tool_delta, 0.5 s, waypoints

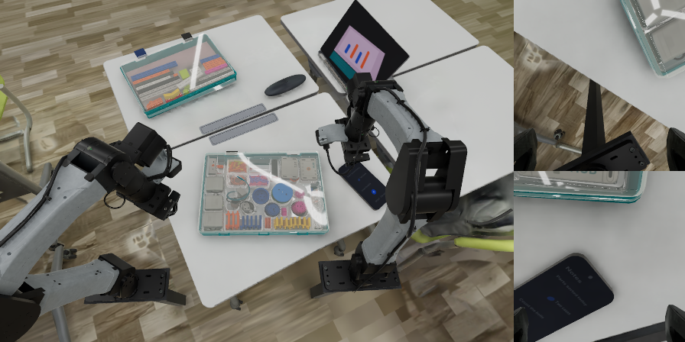R 269 726 443, 1 100 2, -9 -2 100, 89. L -230 660 252, 9 99 8, 88 -4 -47, 85. Camera 830, 1 89 46, 100 -1 0

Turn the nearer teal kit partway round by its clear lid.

R538532480499501451495 L491552542503488523499
